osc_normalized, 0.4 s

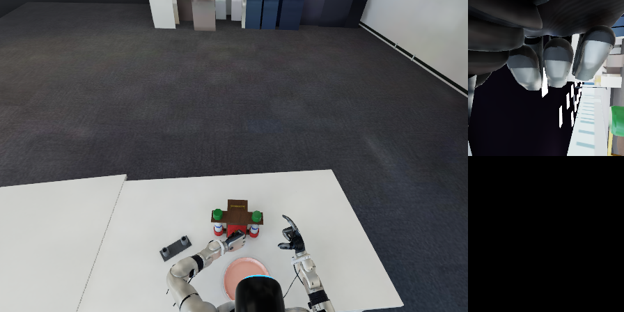R 302 -134 258, 16 95 28, -95 22 -22, 83, tips -25 -41 123, -24 -153 118, -1 -82 78, 13 -84 73, 29 -89 66. L 378 21 74, 73 -4 -68, -5 -100 2, 17, tips 22 76 131, 19 105 130, 20 80 82, 32 83 75, 44 86 63. Camera -127 66 1125, 68 -3 -73, -1 -100 3

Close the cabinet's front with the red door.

[0.000, 0.000, 0.000, 0.000, 0.000, 0.000, -0.99, 0.000, 0.000, 0.000, 0.000, 0.000, 0.000, 0.000, 0.000, 0.000, 0.000, 0.000, 0.000, 0.000, 0.000, 0.000, 0.003, 0.000, 0.061, 0.014, -0.001, -0.001, 1.00, 0.000, 0.000, 0.000, 0.000, 0.000, 0.000, 0.000, 0.000, 0.000, 0.000, 0.000, 0.000, 0.000, 0.000, 0.000]
